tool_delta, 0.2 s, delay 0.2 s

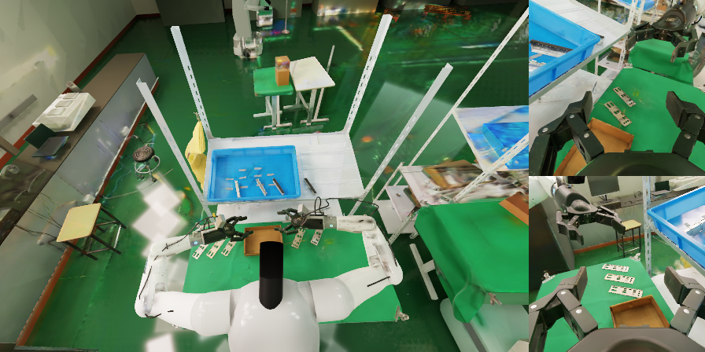R 25 982 488, -96 21 16, 19 12 97, 91. L -104 993 475, 91 20 36, 39 -18 -90, 89. Camera 1373, -2 78 62, 100 3 0

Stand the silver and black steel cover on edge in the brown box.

R517558471481478517487 L525451489515478481490
